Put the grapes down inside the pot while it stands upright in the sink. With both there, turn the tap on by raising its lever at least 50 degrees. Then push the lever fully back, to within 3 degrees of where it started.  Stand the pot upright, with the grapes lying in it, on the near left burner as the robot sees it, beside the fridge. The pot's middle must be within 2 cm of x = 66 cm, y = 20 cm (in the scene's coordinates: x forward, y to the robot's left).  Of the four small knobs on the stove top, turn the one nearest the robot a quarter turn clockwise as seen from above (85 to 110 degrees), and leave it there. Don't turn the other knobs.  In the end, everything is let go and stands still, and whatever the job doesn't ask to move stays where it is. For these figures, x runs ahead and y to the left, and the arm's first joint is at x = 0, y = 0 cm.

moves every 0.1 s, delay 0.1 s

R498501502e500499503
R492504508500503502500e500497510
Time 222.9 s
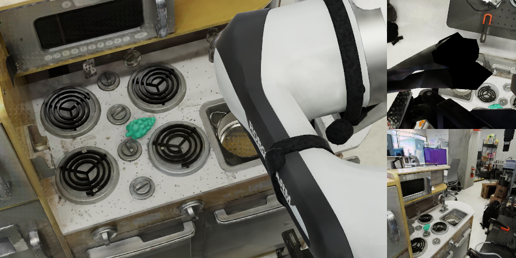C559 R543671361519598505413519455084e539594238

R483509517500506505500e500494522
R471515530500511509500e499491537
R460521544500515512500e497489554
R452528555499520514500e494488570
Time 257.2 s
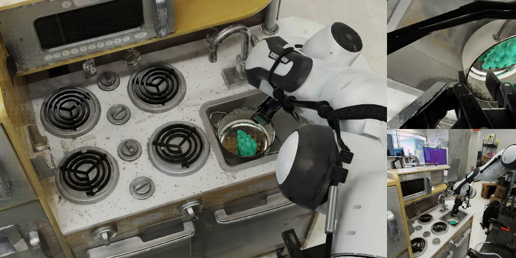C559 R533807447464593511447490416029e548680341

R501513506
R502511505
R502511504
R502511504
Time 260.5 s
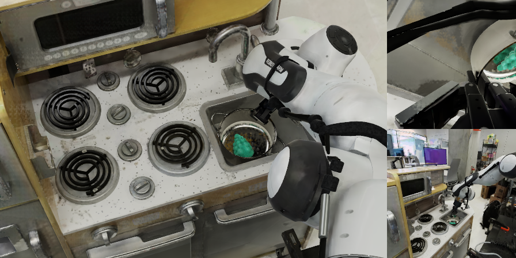C559 R533810449464593512448491415007e547686340

R500424496
R493418491
R487419484498502500492
R474438475498505500492
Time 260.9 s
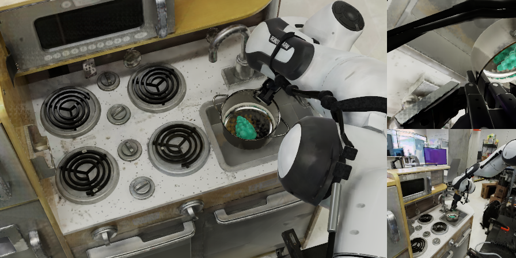C559 R533794453465593513448492415007e548674341

R464456469498507500492
R457470465498509500492
R455480464498509499492
R455483465499510499492
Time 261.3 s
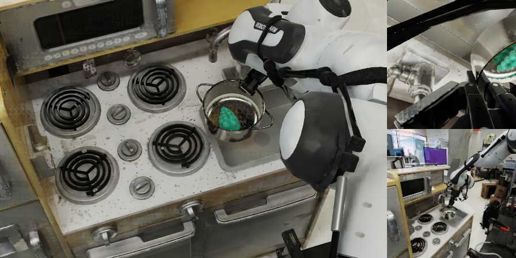C559 R522784449465592514444491418007e547659341

R456483467499510499492
R471482473500508499492
R473482474500509499492
R473481474500510499492
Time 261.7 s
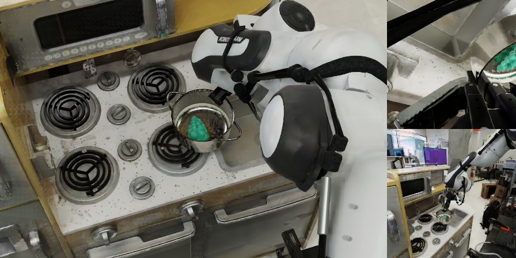C559 R508784443465593515439490422007e541654341

R467482473500510499492
R475482476500508498492
R472482476500508498492
R472482476500509498492
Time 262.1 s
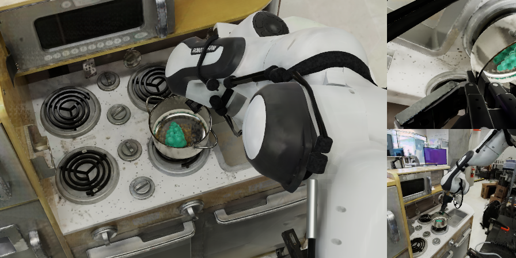C559 R497784439466592518434490426007e536650340

R469483474500511498492
R480483478500509498492
R479484477500509497492
R478483477500510497492
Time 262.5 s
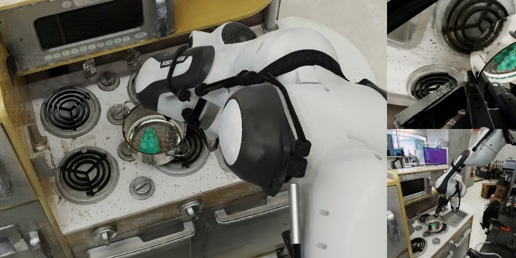C559 R485784435466592519429489430007e529648340

R473483476500511497492
R481483479501509497492
R480483479501509497492
R479483479501510497492
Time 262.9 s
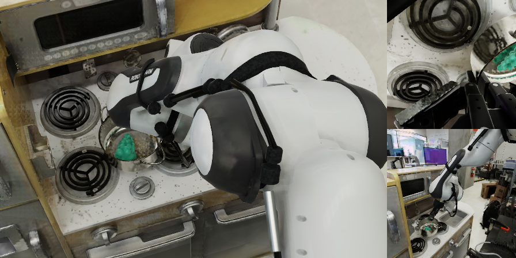C559 R474784430468592521425489435007e521647339

R475483477501511497492
R483483481501509497492
R481482480501509498492
R481482481501510498492
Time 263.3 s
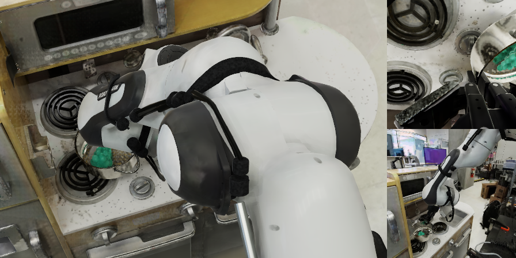C559 R463784426470593523421489440007e513646337

R481482481501510498492
R489482485501508497492
R492487486501507498492
R497491489501507498492
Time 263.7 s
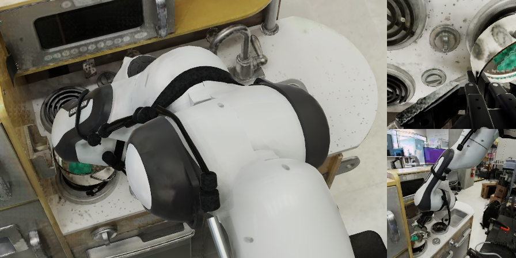C559 R454784422471593524418489444007e505646335

R502492492501507498492
R507497494502506498492
R509500496502505498492
R510502497502504499492
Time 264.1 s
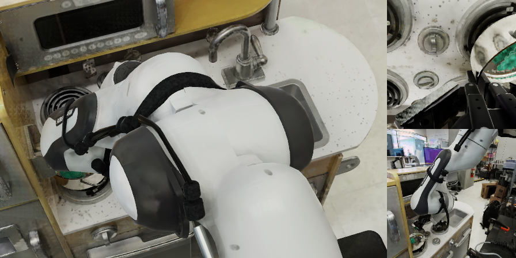C559 R450785420473593524416489447007e502646333

R511502499502504499492
R510501501502504499492
R508500502502504499492
R507500504503504499492
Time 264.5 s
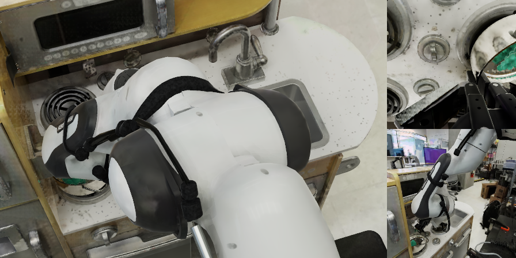C559 R451789418473593524416489447007e501648334

R507499505503504500492
R506497504503504500492
R506497503502503500492
R506497502502503500492
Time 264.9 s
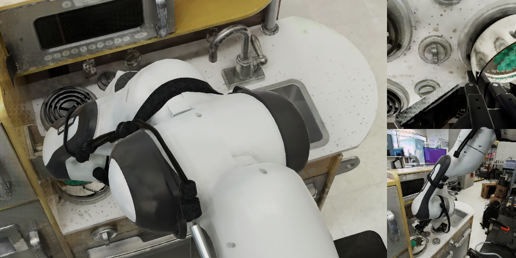C559 R451789419474593525416490447007e501649334

R506497502502503500492
R506497502502503500492
R506497501501503499492
R505497500
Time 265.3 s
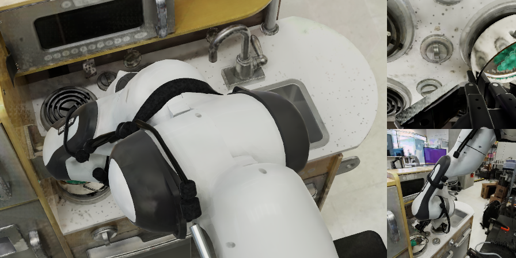C559 R452789420474593526415490449007e501649334

R504497499
R503497498
R503497498
R503497498
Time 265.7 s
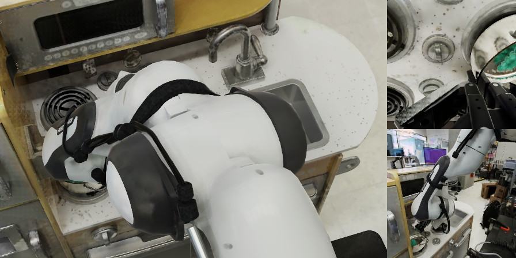C559 R452789420474593527414491450007e500649334

R503498498
R502498497
R501498497
R500498497
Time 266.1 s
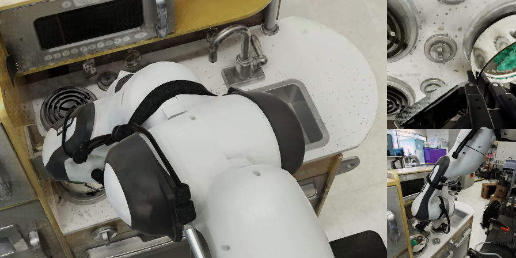C559 R453789420475593527414492450007e500649333

R500498497
R499498498
R499498498
R498498499
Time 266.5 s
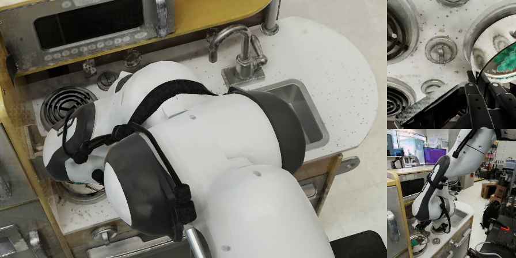C559 R454789420475593527414492450007e500649333

R498498500
R498498500
hold
hold
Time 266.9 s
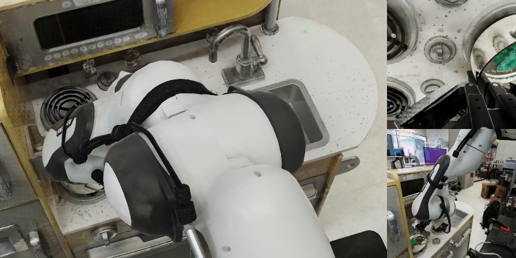C559 R453789419475593527414492450007e500648333

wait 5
R500502501
R500503501
R500505501
R500506501
R500508501
R500510502
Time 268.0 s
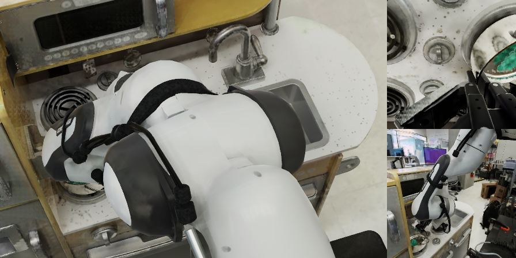C559 R453789419475593526414491450007e500648333

R500511502
R500512502
R500511503501500501518
R499511503501500501518
R499510503501500501518
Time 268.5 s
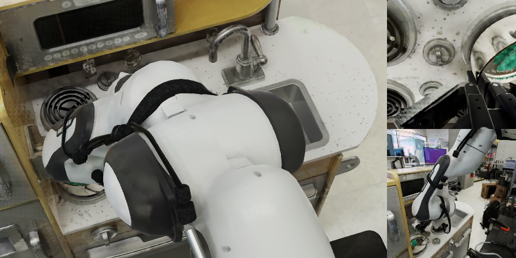C559 R453789419475593526414491450008e500648333

R499510503501500501516
R499510504501500501506
R499510504
R499509504
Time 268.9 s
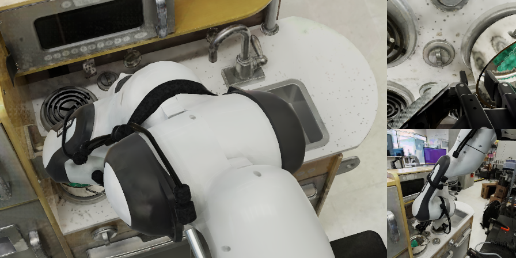C559 R453790418475594525414491450025e500649333

R499506506
R498503507
R498501506
R499500504
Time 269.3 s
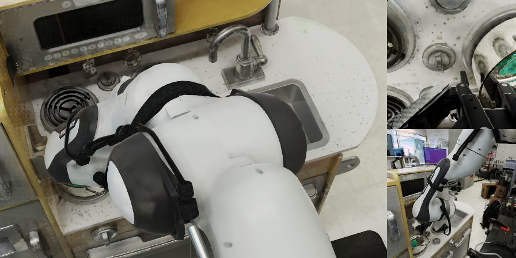C559 R453792419475593526413490451024e500651334

R499499502
hold
hold
hold
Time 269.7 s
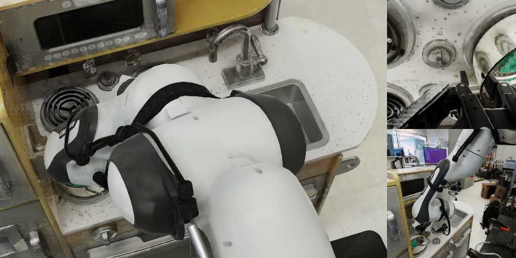C559 R453792420474593527414491450024e500651334

hold
hold
R501493499500498499500
R501486499500496499500
R501470499500491497500
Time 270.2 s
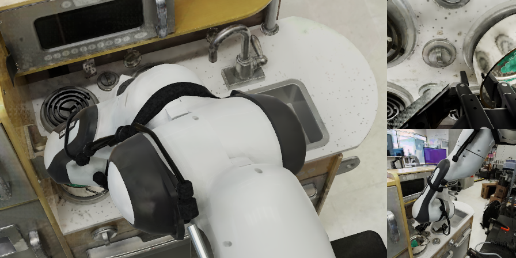C559 R453792420474593527414491449024e501651334

R502454498499488496500
R509454489498482495500
R518459479496479493500
R528474469495476491500
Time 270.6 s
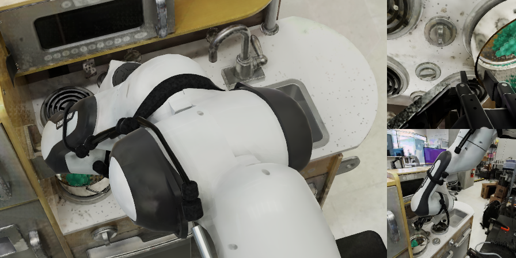C559 R451783423473593527422495438024e502646333

R532485462495475491500
R532493459495474491500
R532495458495474492500
R531495459496474492500
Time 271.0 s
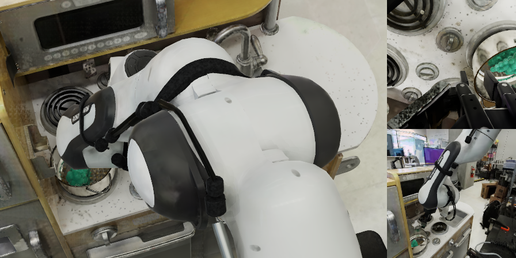C559 R458780417476595520440501420024e508639332

R531493459496474492500
R530493460496474491500
R529493461496474491500
R524495466496475491500
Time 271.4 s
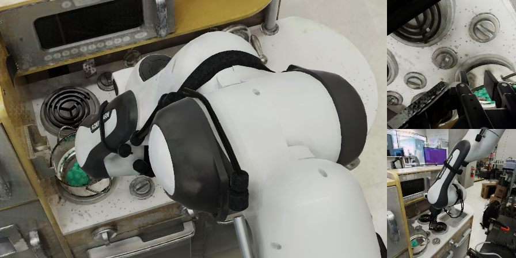C559 R466781409479597513463505407024e513635332

R520498470496475491500
R514502477496475491500
R510506483496475491500
R508509488497475491500
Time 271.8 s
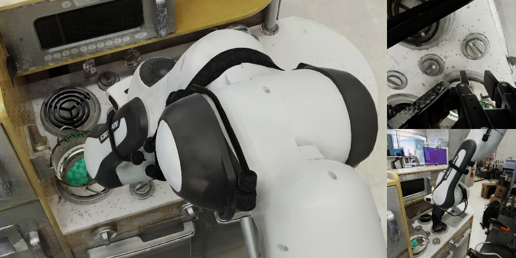C559 R469783404483598507489506401024e514634332

R507512494497475490500
R505516498498475490500
R503519501498475490500
R503521501498477491500
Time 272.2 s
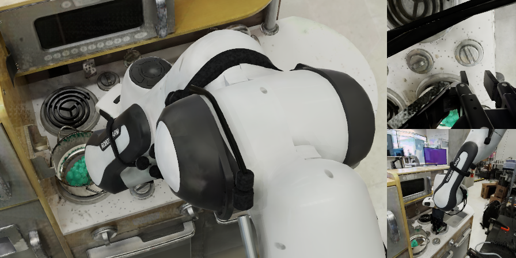C559 R469786401489599503516505401024e514635333

R504520501498481491500
R505518502499485492500
R506515502499488493500
R506511502499492494500
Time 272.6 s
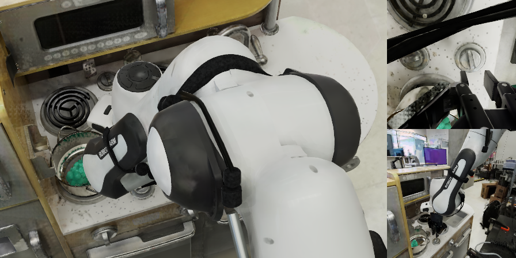C559 R469791401493600501535503407024e512640334

R506509501498493494500
R507509501498493494500
R507509501498492494500
R507508501499494494500
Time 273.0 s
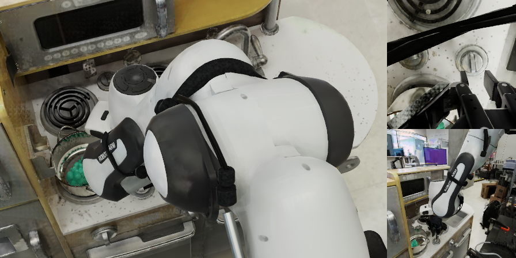C559 R468794401495600501543503410024e511642335

R507506501499496495500
R506503501499498495500
R506501501499499495500
R506500500499500495500
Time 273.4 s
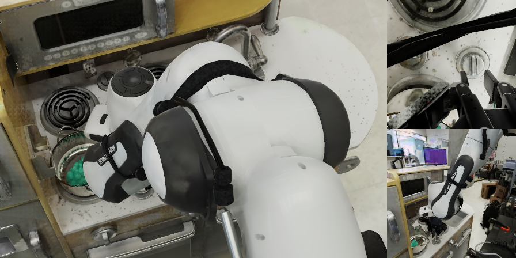C559 R468795401496600501547502412024e510644335

R507500500499500496500
R505500500499500497500
R503500499
R502499499
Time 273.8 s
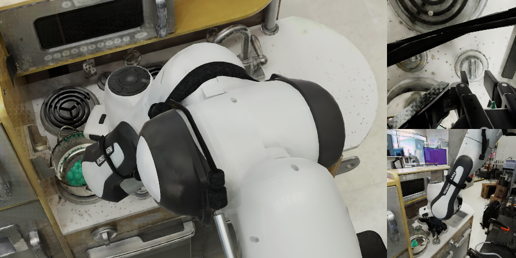C559 R470796402499600500548500412024e509644335

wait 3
R500502499
R500505499500500500500
R500509500500498500500
R500513500
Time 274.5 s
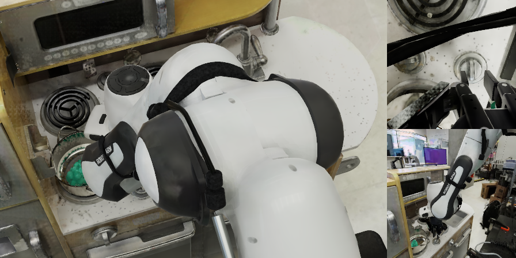C559 R470796401500600500548500412024e508644335

R499512501
R499512502500497500500
R499512503500496500500
R499511503501496500500
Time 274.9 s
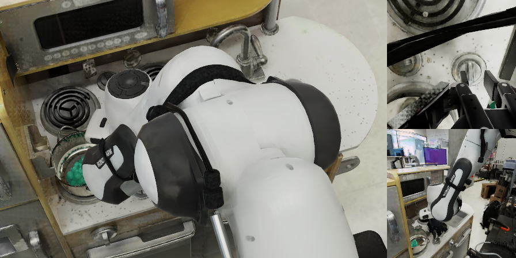C559 R470798401500600499548499413024e508646335

R499510503501496500500
R499507502501497501500
R499505503501497501500
R499504503501497501500
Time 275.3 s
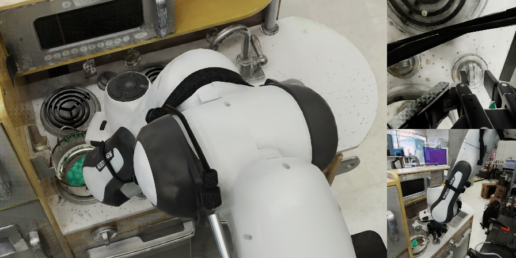C559 R470800401501600499549498413024e508647336

R499503503501497501500
R499503503501497501475
R499503503501498501475
R499502502501499501477
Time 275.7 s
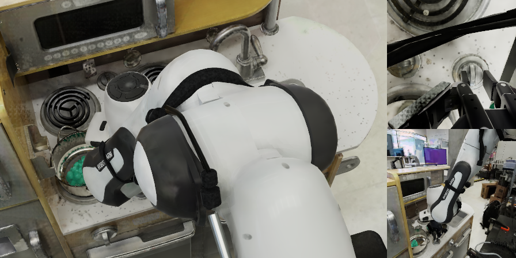C559 R470801401501600499551498414017e508648336

R500502501501499501487
R501499498500499501492
R501499498500500501492
R501499498500500501492
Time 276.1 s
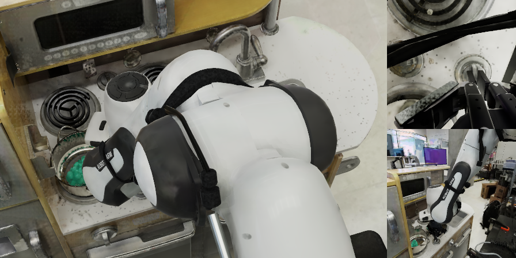C559 R470801402501600499552499414008e508648336

R501499498
R501499498
R501499498
R501499498
R501499498500513500492
R501499498500525500492
R501499498500544500492
R501499498500558500492
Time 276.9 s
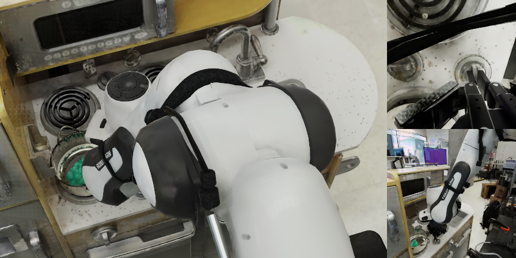C559 R470801402500600499540499409008e507648336

R501499498501566500492
R501499498501570500492
R501499498501572500492
R501499498502572499492
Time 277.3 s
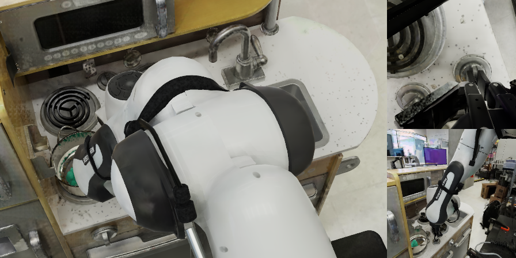C559 R470801402500600498478498402008e501648333

R501499498502572499492
R501499498502572499492
R501496498501559500492
R501492498501546500492
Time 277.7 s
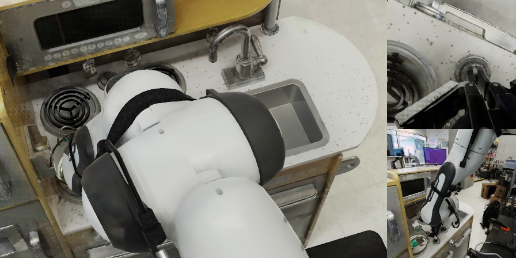C559 R470801401500600499421499439008e494648330

R501492498501529500515
R502492498500517500515
R502492498500510500515
R501493497500507500506
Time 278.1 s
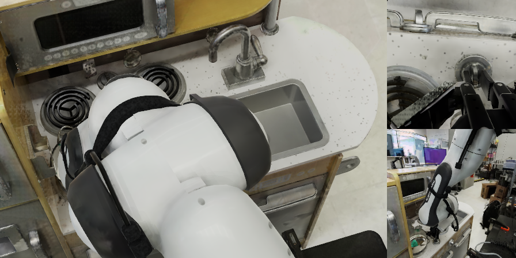C559 R470800402500600500408500462019e491648328

R501494496500506501500
R500494495499506501500
R500494495499504501500
R501495495
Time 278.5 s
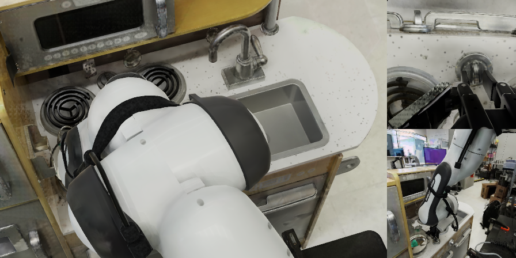C559 R470800402500600500406500466022e490648328

R502496494
R502498494
R502499495
R501499497
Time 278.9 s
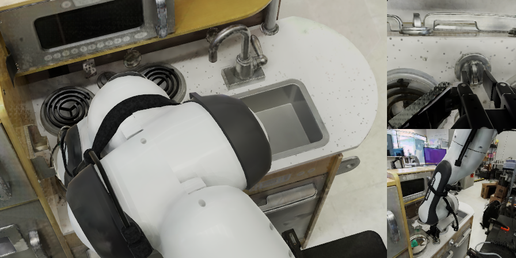C559 R470799402499600500405499467022e491647328

hold
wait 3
R499496500
R499491500
R499480500
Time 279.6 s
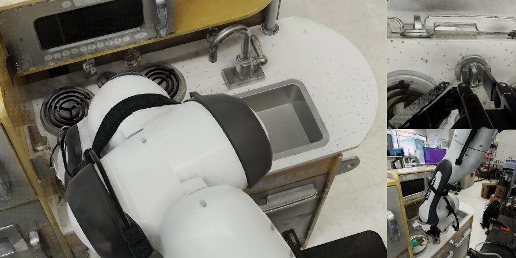C559 R471798401499600500405499467022e491646327

R500470499
R501454499
R502442498
R500432499500500499540
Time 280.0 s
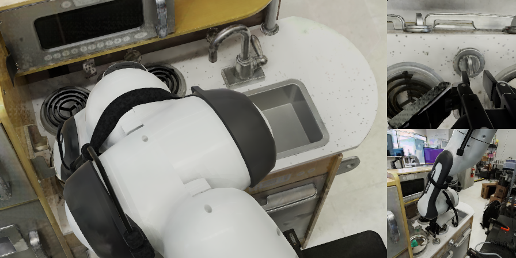C559 R470790402499600500405499467022e491640325

R498427500500500499540
R496431501500500498540
R496437502499500498540
R498454502500500498540
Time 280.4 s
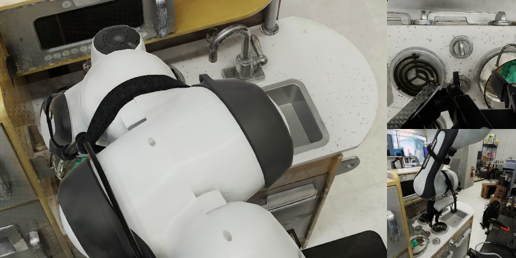C559 R468769403498600500405498468047e493628319

R500468502500499498533
R503485502500499498524
R505495501500499498515
R505500502501499497506
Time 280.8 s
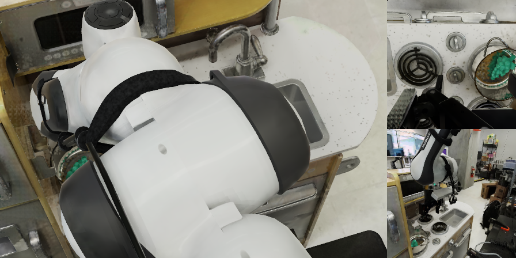C559 R466759404497600499405497468082e495621314

R505501503
R504501504
R503500504
R502500504
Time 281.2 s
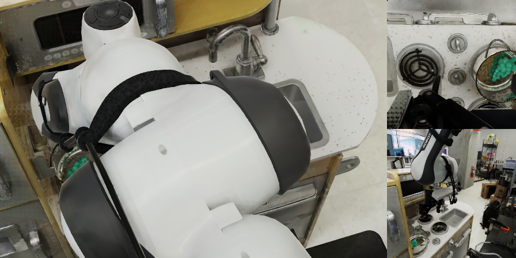C559 R467759403499600499405499468084e495621314

R501500504
R500500503
R499500503
R499501503
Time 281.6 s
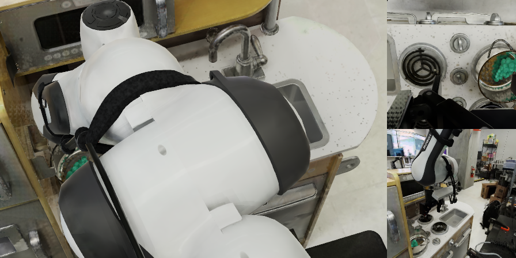C559 R467759404500600500406500467084e495621314

R499501503
R499501503
R499501503
R499501503
R499501502
R499501502
R499501502
R500502501
R500502501
R500502501
R500502501
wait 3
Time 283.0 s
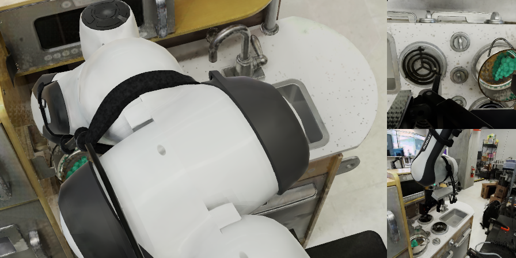C559 R467759404500600500406500467084e494621314

hold
hold
hold
hold
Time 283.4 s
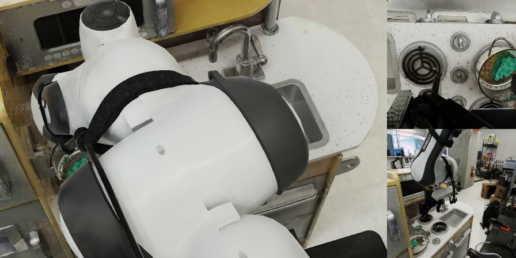C559 R467759404500600500406500467084e494622314

hold
hold
hold
hold
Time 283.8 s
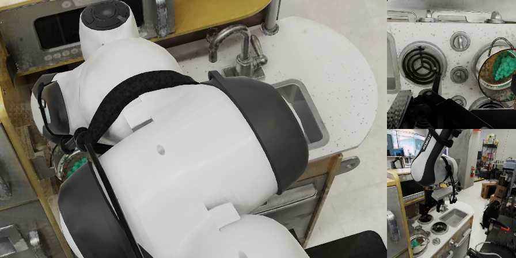C559 R467759404500600500406500467084e494622314

done
